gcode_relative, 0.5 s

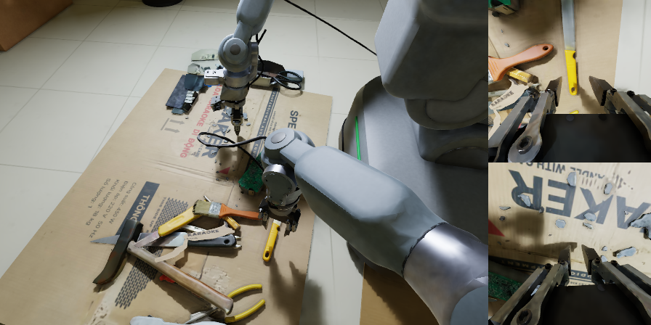R 382 -131 28, 0 -1 -100, 18 -98 1, 20. L 212 229 61, -1 0 -100, -97 23 1, 47. Camera 238 538 729, 11 -60 -79, -98 -18 0

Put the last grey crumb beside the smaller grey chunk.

T1 G91 G1 X3.6 Y28.7 Z-0.5 A-0.4 B0.0 C-0.1 S15.8
T2 G91 G1 X0.0 Y0.0 Z0.0 A0.0 B0.0 C0.0 S46.2
